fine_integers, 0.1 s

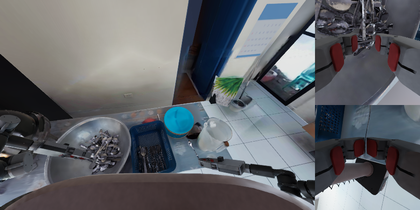R 258 -304 55, 28 65 -70, 30 -75 -59, 6. L 272 490 122, 0 -58 -81, -5 -81 58, 48. Base. Head 0 50. Camera 78 0 922, 63 0 -77, 0 -100 0
25845,-30394,5493,-23921,-2426,-4826,623,27241,48991,12193,25167,-584,181,4812,0,0,0,0,8776

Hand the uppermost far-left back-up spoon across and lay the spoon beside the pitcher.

25780,-30542,5058,-23918,-2441,-4836,611,27319,48899,11903,25090,-597,171,3700,9,7,-4,0,8780
